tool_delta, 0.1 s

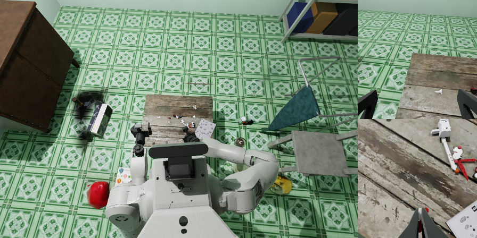R 45 1327 337, -27 84 46, 87 0 50, 4. L -270 1133 375, -4 35 94, 100 0 5, 89. Camera 1391, -1 94 34, 100 1 0

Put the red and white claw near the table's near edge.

R480498507500499502496 L500500500500500500499
